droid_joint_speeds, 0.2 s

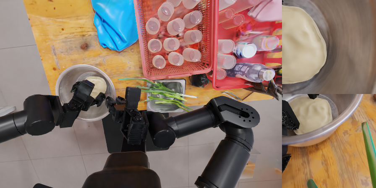R joints -52 -43 90 -146 -131 -26 -72, 228 47 99, 16 44 -88, -24 -85 -47, 15. L joints 77 127 46 -132 122 29 46, 270 157 16, 14 -11 -98, -60 -80 0, 79. Camera 451 -108 738, -31 4 -95, -9 -100 -1

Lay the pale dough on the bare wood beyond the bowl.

[0.00, 0.00, 0.00, 0.00, 0.00, 0.00, 0.00, 1.00, -0.23, -0.11, 0.06, -0.15, 0.22, 0.15, 0.08, 0.07]
